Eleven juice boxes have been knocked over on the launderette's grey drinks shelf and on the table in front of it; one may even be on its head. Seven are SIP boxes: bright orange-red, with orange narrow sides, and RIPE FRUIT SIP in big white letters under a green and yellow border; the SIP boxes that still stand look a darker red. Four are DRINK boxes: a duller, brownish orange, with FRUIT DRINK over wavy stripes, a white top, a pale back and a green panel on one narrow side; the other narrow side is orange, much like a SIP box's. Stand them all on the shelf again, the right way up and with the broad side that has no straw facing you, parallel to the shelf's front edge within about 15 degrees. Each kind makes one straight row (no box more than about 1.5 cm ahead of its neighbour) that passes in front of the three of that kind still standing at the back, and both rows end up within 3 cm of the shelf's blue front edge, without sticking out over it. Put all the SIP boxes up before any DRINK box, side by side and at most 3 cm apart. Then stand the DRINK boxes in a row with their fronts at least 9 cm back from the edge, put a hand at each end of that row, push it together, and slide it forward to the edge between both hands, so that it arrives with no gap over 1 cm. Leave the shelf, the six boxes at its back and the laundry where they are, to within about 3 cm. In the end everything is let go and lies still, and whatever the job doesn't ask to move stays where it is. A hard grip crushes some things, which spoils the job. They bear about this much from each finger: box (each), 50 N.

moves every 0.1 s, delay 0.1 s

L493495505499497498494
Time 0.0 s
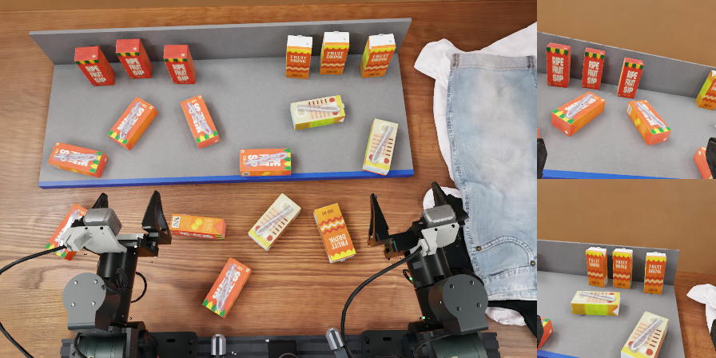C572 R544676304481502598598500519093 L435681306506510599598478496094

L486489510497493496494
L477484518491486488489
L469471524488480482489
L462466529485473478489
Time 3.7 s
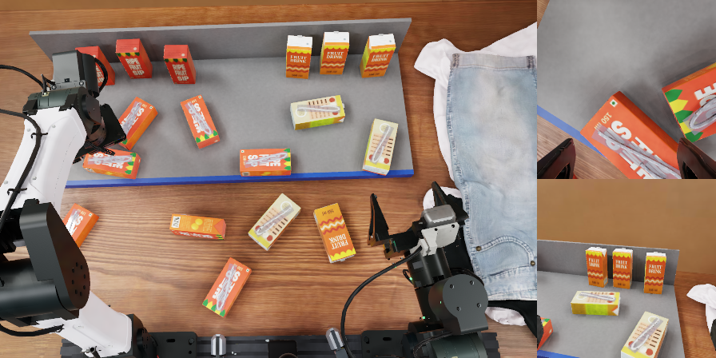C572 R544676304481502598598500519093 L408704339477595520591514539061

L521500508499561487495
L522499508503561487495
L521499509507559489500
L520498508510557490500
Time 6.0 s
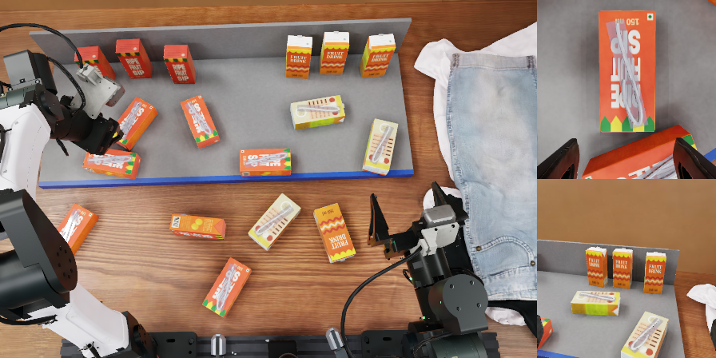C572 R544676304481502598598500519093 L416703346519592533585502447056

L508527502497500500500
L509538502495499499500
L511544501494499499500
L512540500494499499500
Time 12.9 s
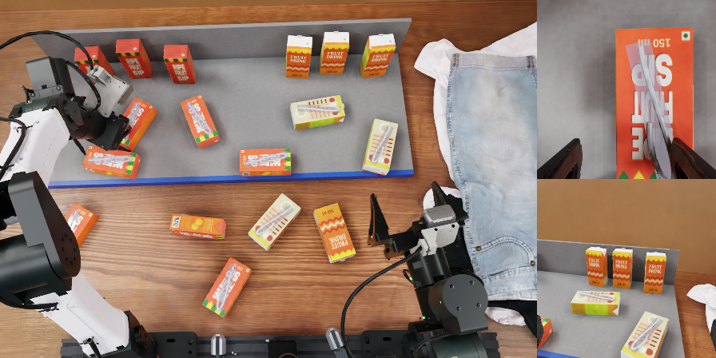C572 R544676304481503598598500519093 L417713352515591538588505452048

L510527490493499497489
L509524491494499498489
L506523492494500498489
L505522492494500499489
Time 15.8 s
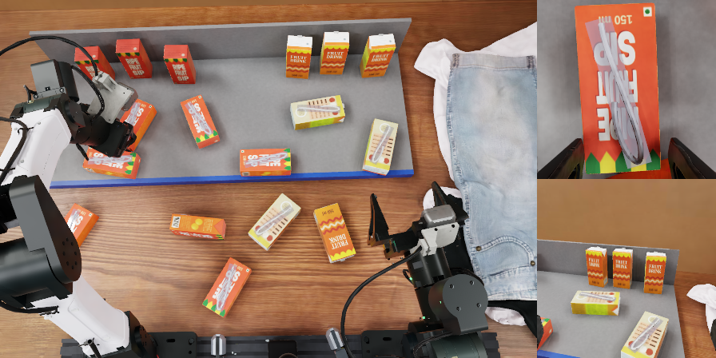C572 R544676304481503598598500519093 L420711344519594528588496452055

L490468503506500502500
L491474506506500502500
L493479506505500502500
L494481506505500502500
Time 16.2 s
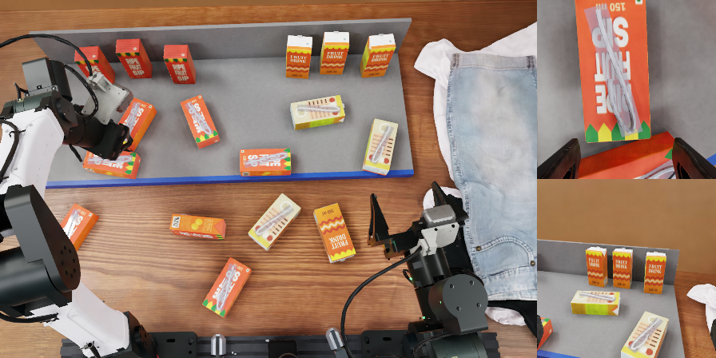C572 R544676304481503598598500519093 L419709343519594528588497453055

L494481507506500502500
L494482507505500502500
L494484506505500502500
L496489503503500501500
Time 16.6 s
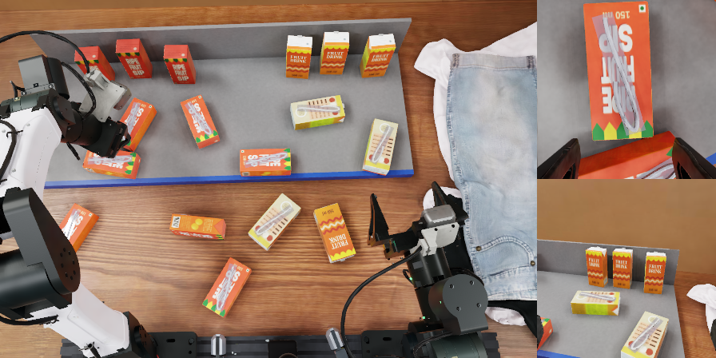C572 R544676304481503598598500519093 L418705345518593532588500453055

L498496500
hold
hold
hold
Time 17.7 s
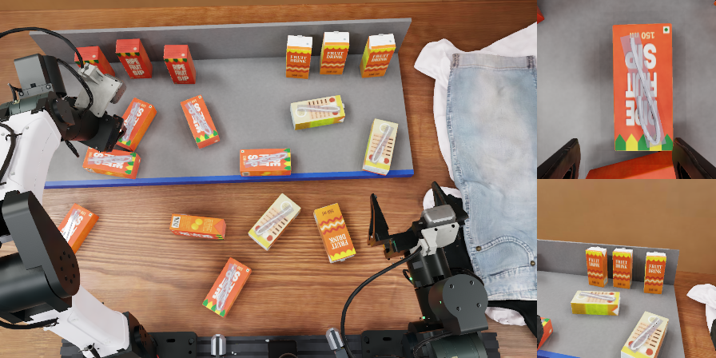C572 R544676304481503598598500519093 L417708350514591539590504457055

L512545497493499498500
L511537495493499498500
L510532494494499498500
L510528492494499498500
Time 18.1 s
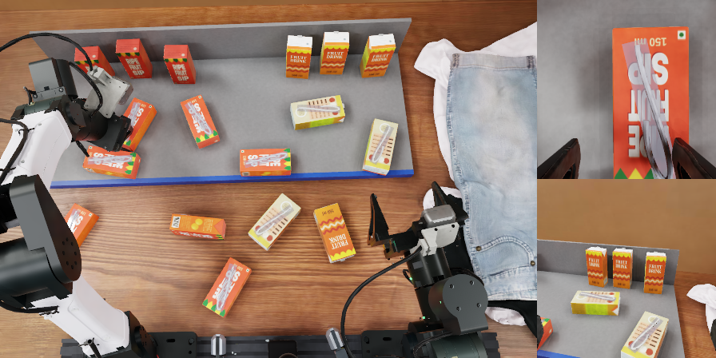C572 R544676304481503598598500519093 L417713352514591539590505457055

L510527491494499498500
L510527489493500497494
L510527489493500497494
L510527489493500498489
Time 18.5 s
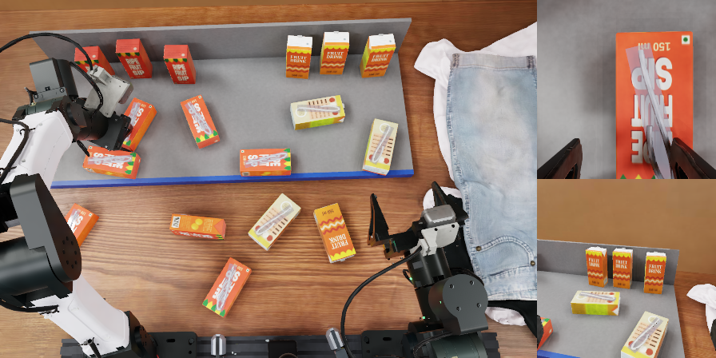C572 R544676304481503598598500519093 L417713352514591540590505457048

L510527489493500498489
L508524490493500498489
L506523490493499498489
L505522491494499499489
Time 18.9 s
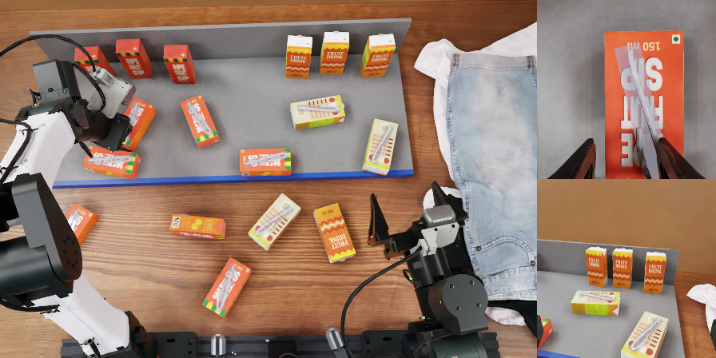C572 R544676304481503598598500519093 L419713352516591539590503457031

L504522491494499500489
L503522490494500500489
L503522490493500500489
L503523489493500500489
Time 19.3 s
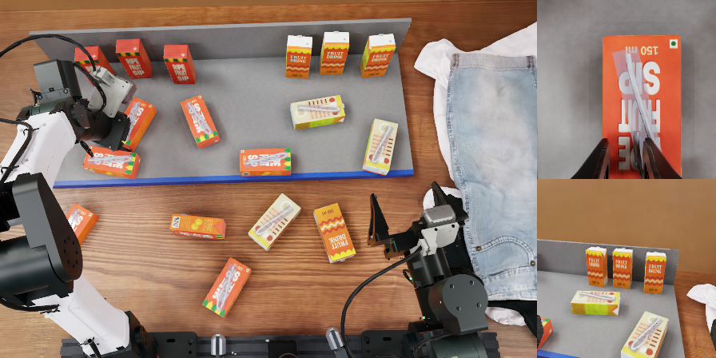C572 R544676304481503598598500519093 L419713352516590540590503457016

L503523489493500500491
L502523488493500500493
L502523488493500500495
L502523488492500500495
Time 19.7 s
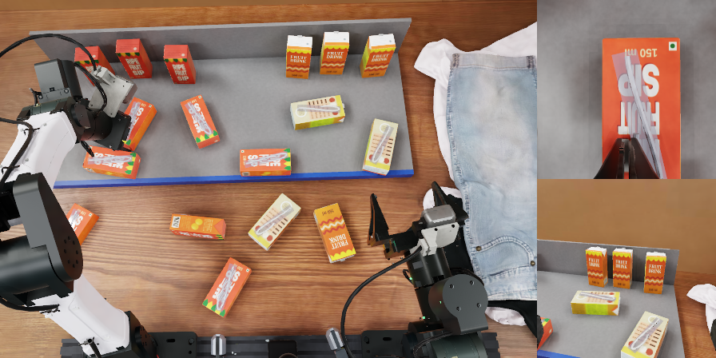C572 R544676304481503598598500519093 L419713352516590540590503457001

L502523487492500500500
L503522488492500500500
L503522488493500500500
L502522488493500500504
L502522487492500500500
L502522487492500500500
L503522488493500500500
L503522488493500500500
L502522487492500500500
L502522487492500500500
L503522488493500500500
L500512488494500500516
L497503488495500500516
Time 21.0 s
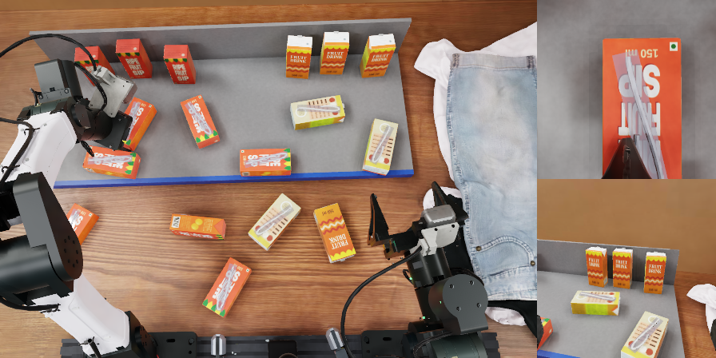C572 R544676304481503598598500519093 L419713353516590540590503457005

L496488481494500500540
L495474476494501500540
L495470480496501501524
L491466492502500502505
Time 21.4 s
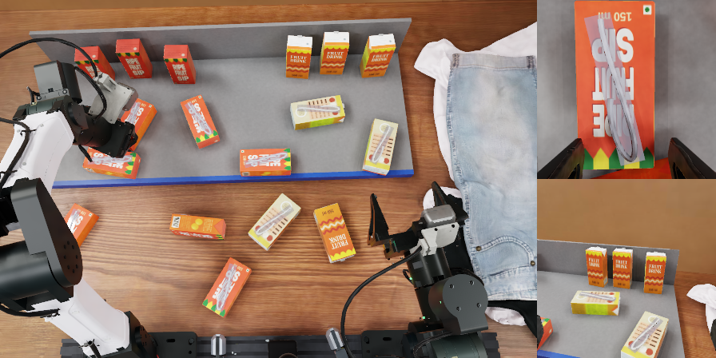C572 R544676304481503598598500519093 L421712344518594529590496457055

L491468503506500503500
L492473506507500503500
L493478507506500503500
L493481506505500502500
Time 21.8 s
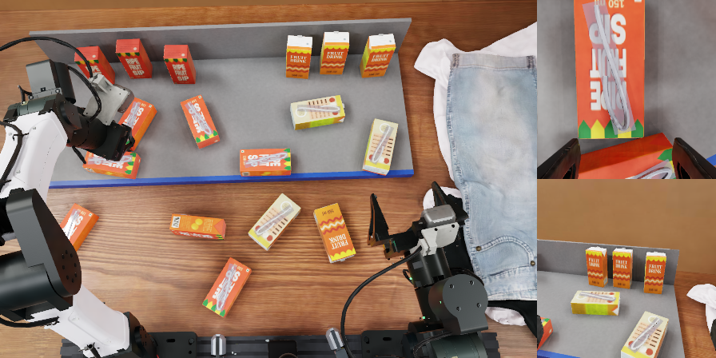C572 R544676304481503598598500519093 L420709343517594529590497457055

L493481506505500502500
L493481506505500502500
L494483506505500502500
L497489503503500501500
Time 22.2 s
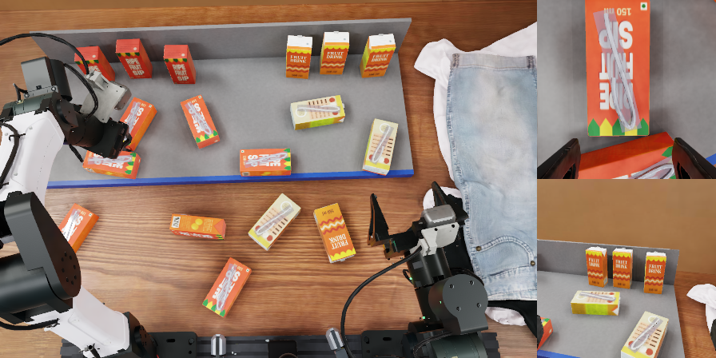C572 R544676304481503598598500519093 L419705344516593533590500457055

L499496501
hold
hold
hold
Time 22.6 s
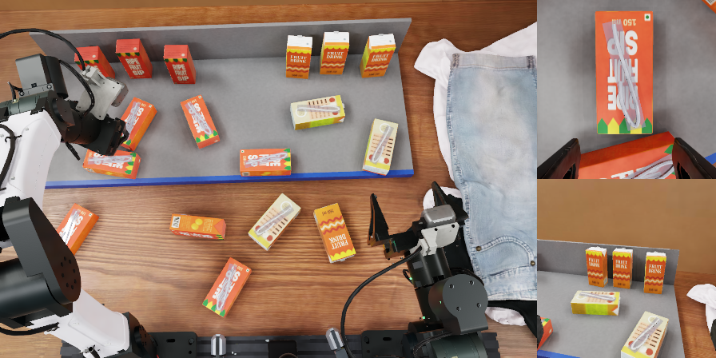C572 R544676304481503598598500519093 L418704345516593534590500457055

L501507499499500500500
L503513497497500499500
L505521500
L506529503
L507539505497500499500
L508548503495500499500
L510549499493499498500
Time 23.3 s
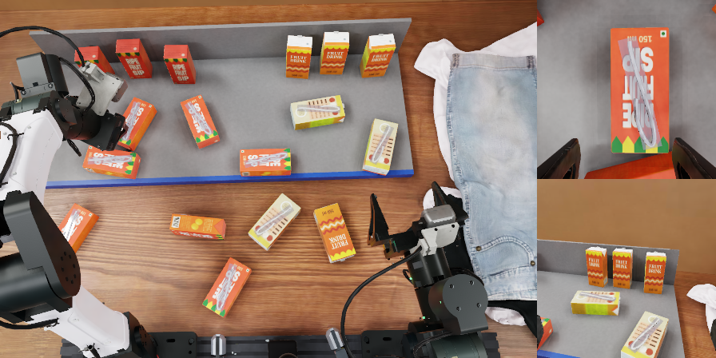C572 R544676304481503598598500519093 L417707350514591539590504457055

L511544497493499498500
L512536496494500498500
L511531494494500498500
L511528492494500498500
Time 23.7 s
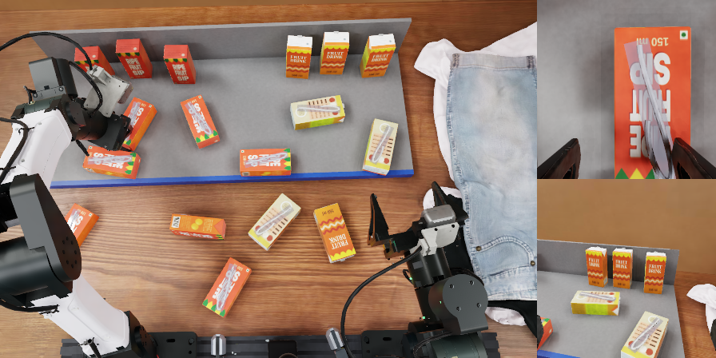C572 R544676304481503598598500519093 L417713352514591539590505457055

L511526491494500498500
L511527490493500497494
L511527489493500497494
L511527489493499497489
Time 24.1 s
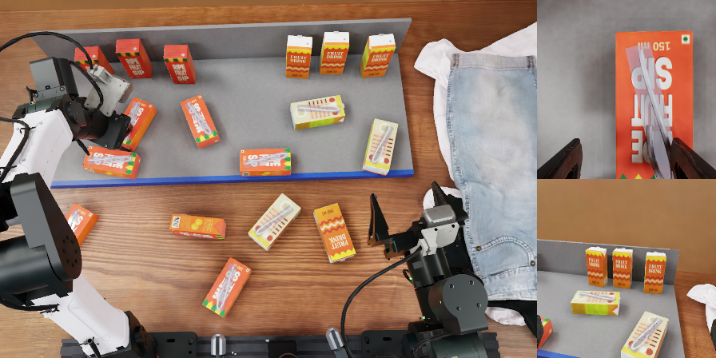C572 R544676304481503598598500519093 L417713352514591539590505457050

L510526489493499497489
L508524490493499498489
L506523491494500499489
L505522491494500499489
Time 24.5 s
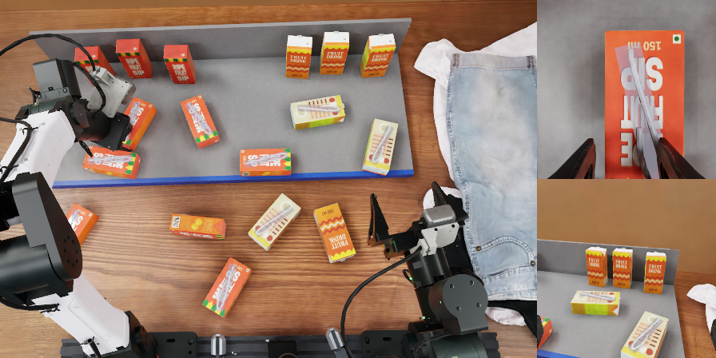C572 R544676304481503598598500519093 L419713352516591539590503457033

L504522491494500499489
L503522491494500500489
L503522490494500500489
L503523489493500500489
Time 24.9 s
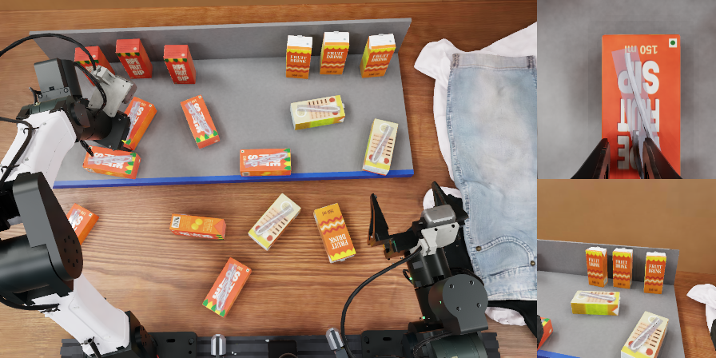C572 R544676304481503598598500519093 L419713352516590540590503457016

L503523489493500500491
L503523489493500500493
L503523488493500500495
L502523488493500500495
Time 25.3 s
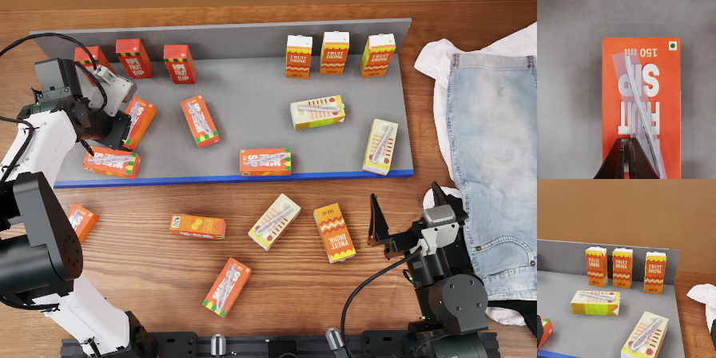C572 R544676304481503598598500519093 L419713353516590540590503457002

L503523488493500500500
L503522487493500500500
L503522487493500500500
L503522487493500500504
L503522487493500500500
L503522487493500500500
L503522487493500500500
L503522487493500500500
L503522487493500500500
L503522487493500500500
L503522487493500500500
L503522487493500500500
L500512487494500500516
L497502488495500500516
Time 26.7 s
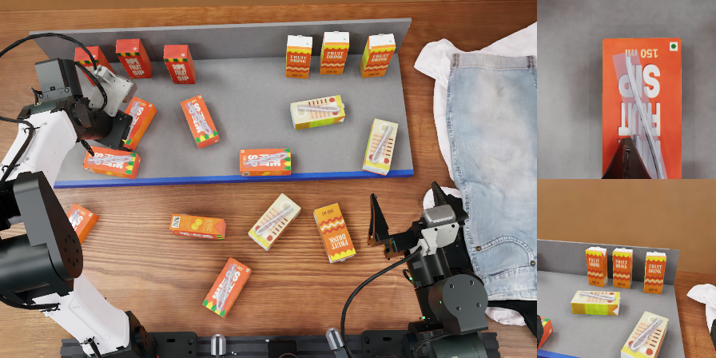C572 R544676304481503598598500519093 L419713353516590540590503457006

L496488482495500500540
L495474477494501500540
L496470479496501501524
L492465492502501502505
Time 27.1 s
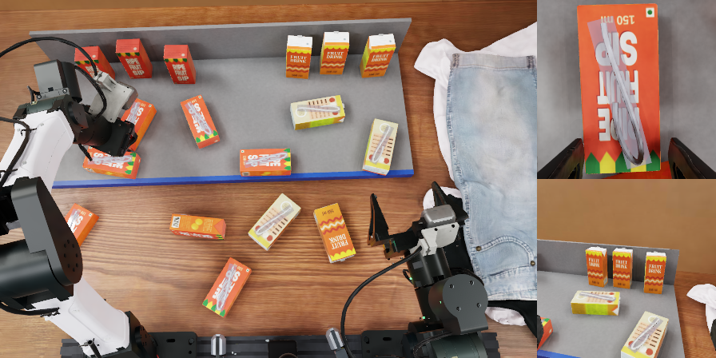C572 R544676304481503598598500519093 L420712344518594528590496457055

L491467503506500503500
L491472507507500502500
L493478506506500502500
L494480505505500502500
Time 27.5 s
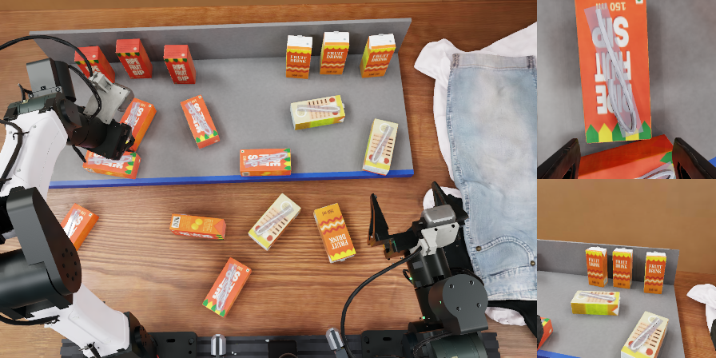C572 R544676304481503598598500519093 L420709343517594529590497457055

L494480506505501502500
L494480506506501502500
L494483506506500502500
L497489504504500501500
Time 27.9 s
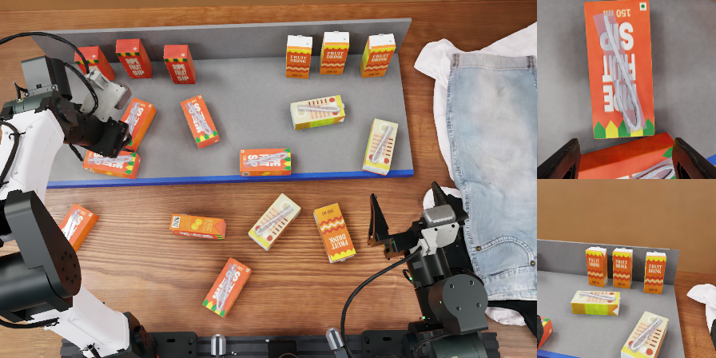C572 R544676304481503598598500519093 L419705344516593532590499457055

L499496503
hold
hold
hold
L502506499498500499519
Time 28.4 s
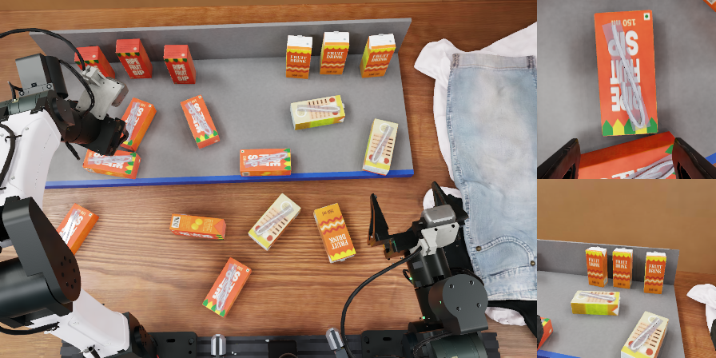C572 R544676304481503598598500519093 L418704345516593534590501457055

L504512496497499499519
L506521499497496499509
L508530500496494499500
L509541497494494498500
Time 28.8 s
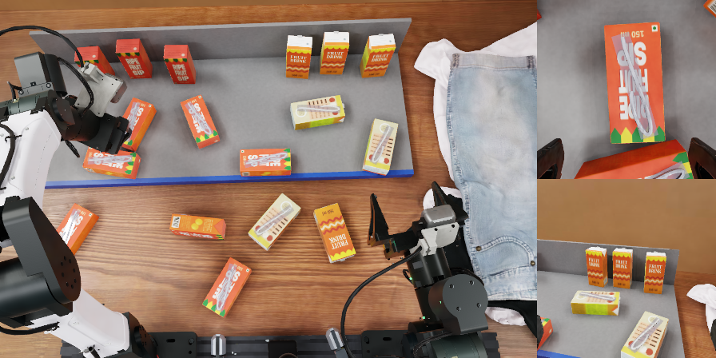C572 R544676304481503598598500519093 L417704348513591540591504460074

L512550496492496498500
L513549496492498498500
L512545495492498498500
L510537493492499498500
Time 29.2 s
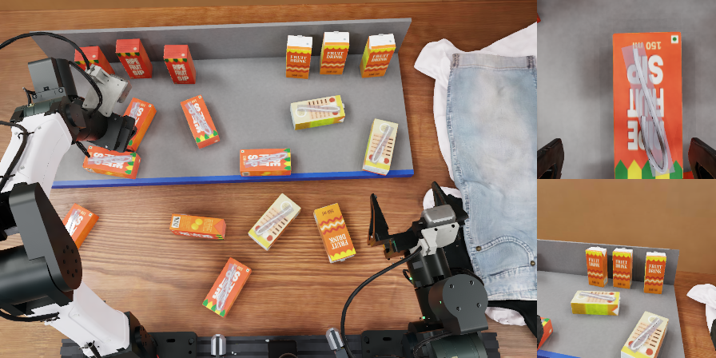C572 R544676304481503598598500519093 L418711351512591541592505461074

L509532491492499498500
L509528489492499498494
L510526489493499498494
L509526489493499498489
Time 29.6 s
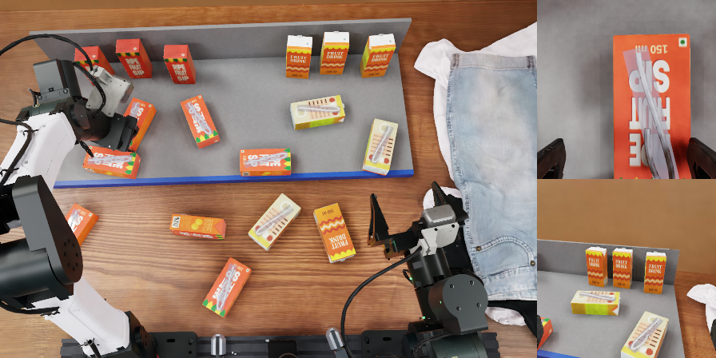C572 R544676304481503598598500519093 L418712353512590541592505461067

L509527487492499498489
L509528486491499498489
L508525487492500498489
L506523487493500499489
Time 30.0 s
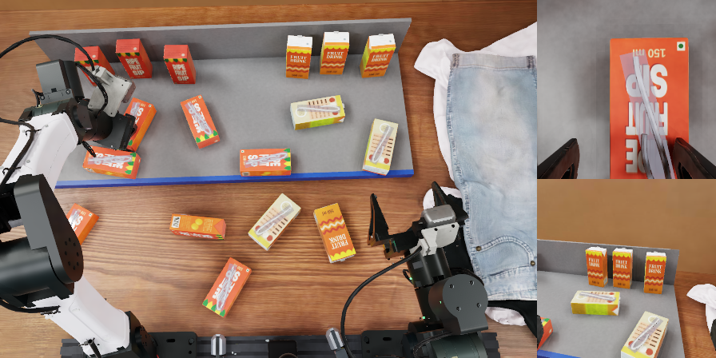C572 R544676304481503598598500519093 L419713352514590541592503462050

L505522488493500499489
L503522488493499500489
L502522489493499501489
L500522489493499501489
